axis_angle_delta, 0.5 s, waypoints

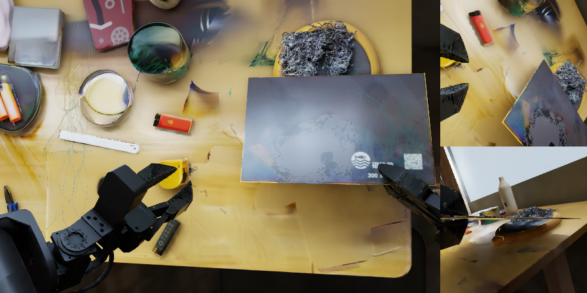R 294 -102 91, 60 77 -22, -36 1 -93, 2. L 278 228 107, 40 -34 -85, -64 -77 0, 31. Camera 300 -2 863, 4 21 -98, 1 -98 -21

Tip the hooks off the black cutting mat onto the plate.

right position: -0.2 -0.1 -0.3; rotation: -0.61 0.74 0.27 0.7; gripper: 0.0
left position: 0.0 0.0 0.0; rotation: 0.87 0.37 -0.33 0.1; gripper: 3.0
